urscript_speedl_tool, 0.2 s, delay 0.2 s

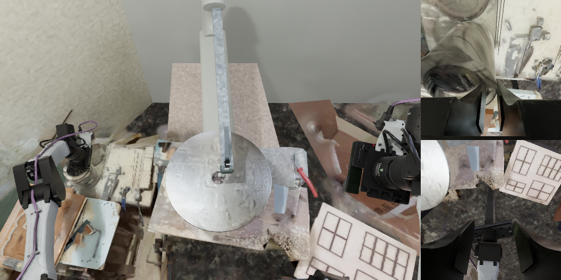R 325 569 172, 8 93 36, 98 0 -22, 58. L -512 1106 418, 0 98 20, 100 0 -4, 15. Camera 1184, 1 89 45, 100 -1 0

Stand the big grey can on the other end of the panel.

speedl(in_tool([0.000, 0.000, 0.000, 0.00, 0.00, 0.00]), a=5) # right
rq_move(85) # right
speedl(in_tool([0.012, -0.005, -0.025, 0.01, 0.01, 0.01]), a=5) # left
rq_move(255) # left
